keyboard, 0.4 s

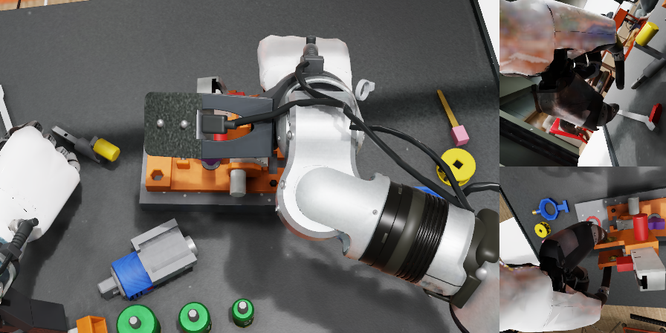R 18 622 320, -15 99 1, 2 -1 100, 42, tips 11 76 185, 0 134 184, -11 82 116, -28 85 117, -46 87 119. L -240 723 293, -40 78 48, -71 7 -70, 25, tips 6 -84 183, -4 -125 180, -16 -83 118, -33 -83 117, -51 -87 118. Camera 769, 0 92 39, 100 0 0

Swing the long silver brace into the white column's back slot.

R> z6 L> a5 f8 w3 k4 e2 j7 x2
